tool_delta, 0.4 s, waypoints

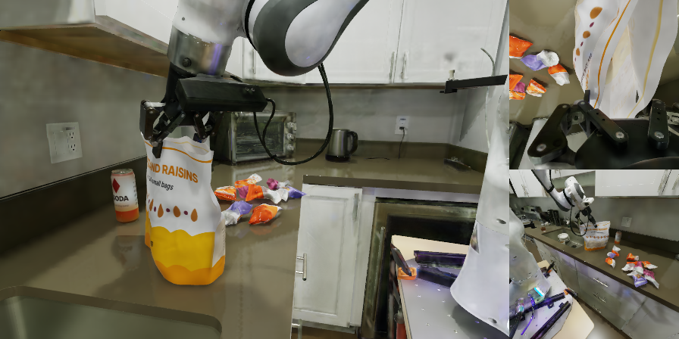R -145 84 515, -32 86 39, -77 0 -64, 72. Camera 307, 0 22 98, 100 -2 0

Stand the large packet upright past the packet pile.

R465480405500501500460
